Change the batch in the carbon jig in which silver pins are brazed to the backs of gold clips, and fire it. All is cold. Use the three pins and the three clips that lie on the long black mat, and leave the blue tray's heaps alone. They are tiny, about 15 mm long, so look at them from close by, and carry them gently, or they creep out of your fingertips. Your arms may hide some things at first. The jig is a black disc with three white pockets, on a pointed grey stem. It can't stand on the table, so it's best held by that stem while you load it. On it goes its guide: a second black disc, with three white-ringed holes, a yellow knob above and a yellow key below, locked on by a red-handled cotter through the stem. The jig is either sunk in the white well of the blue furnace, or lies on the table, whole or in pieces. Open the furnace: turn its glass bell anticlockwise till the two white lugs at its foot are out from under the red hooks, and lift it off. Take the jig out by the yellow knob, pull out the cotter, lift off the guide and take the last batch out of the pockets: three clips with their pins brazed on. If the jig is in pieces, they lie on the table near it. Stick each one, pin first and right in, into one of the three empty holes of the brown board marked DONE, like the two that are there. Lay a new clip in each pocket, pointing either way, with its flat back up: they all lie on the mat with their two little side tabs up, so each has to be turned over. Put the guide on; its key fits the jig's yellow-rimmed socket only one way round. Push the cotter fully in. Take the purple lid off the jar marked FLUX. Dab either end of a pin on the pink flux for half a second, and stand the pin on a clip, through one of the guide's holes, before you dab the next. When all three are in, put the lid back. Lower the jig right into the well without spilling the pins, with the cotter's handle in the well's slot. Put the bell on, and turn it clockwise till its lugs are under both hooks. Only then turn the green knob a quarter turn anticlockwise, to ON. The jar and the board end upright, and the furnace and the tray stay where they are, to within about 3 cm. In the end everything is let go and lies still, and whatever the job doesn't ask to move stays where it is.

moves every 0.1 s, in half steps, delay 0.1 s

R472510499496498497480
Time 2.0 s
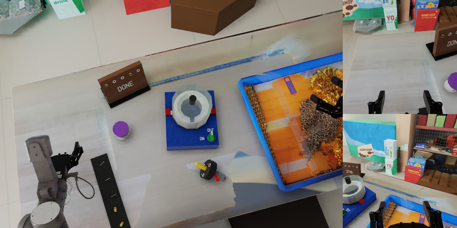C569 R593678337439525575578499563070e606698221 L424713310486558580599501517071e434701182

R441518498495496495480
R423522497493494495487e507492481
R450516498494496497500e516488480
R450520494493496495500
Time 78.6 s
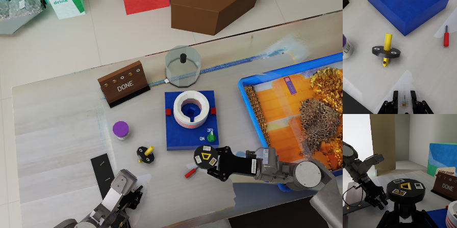C569 R517705297401499515515501599020e626683223 L474741287543570557579501439022e392652207

L494506489526496478500
L494510487524498478500
L494506489526498478500e507532481
L494508489528498478500e510538488
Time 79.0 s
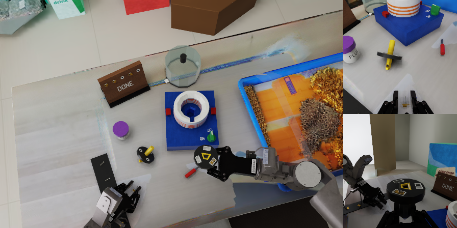C569 R517705297401499515515501599020e626683223 L473740287552546572581501441022e392655202

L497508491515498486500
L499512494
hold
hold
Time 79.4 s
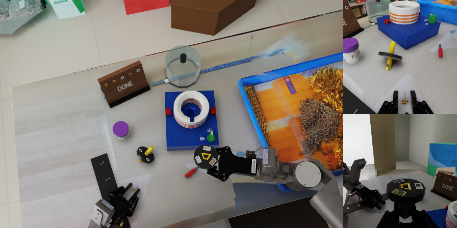C569 R517705297401499515515501599020e626683223 L473741286555535576581500442022e393660201

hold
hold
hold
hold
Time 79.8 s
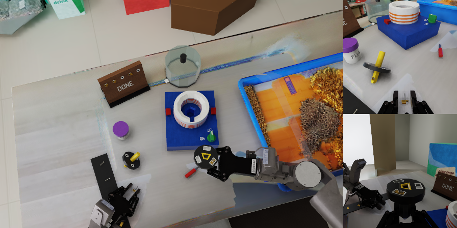C569 R517705297401499515515501599020e626683223 L473741286555535576581500442022e393660201

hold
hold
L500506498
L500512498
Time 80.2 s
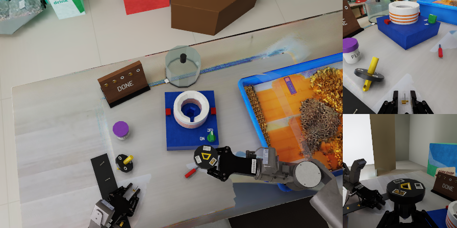C569 R517705297401499515515501599020e626683223 L473741286555535576581500442022e393660201

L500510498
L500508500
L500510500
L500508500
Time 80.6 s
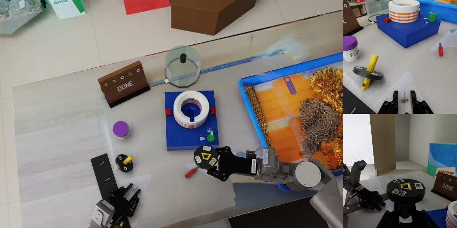C569 R517705297401499515515501599020e626683223 L473743286555535576581499441022e394661201

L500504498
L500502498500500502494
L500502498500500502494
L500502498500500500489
